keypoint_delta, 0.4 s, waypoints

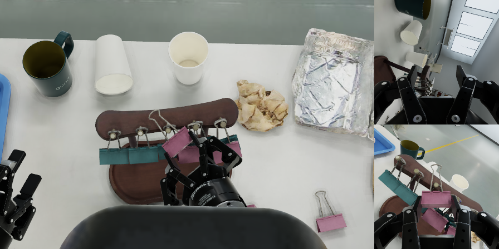R -8 946 312, -38 45 81, 75 -36 55, 50. L -255 937 278, 33 22 92, -15 -95 29, 67. Camera 1149, 0 94 35, 100 0 0

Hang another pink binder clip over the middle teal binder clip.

R511513493531485522468515477 L500500500499496501501504499
